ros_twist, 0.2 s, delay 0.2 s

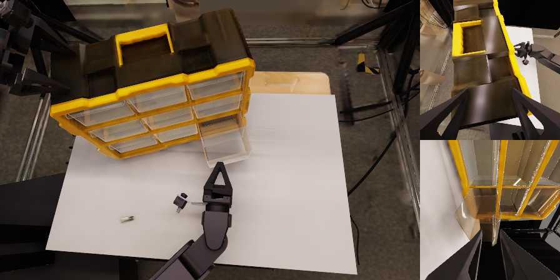R 650 72 91, 25 97 -2, 0 2 100, 33. L 397 255 331, 67 -8 -74, -11 -99 0, 80. Camera 640 -81 703, 0 36 -93, 98 -17 -7

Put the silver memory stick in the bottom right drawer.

right_twist: {linear: {x: -0.007, y: -0.015, z: 0.001}, angular: {x: 0.00, y: 0.00, z: 0.00}}
right_gripper: {position: 0.034}
left_twist: {linear: {x: 0.000, y: 0.000, z: 0.000}, angular: {x: 0.00, y: 0.00, z: 0.00}}
left_gripper: {position: 0.080}
